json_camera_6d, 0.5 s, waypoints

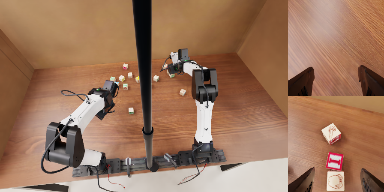R 200 -195 1115, -21 -11 97, 94 -31 16, 60. L -229 85 876, -32 30 90, 57 -69 44, 59. Camera 901, -3 -55 -83
{"right": {"position": [0.200, -0.195, 1.115], "rotation": [-0.285, -0.944, -0.167, 0.936, -0.312, 0.164], "gripper": 0.060}, "left": {"position": [-0.229, 0.085, 0.876], "rotation": [-0.753, -0.656, -0.050, 0.574, -0.693, 0.435], "gripper": 0.059}}

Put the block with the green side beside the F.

{"right": {"position": [0.203, -0.153, 1.156], "rotation": [-0.286, -0.950, -0.123, 0.936, -0.305, 0.174], "gripper": 0.060}, "left": {"position": [-0.229, 0.085, 0.876], "rotation": [-0.753, -0.656, -0.050, 0.574, -0.693, 0.435], "gripper": 0.060}}
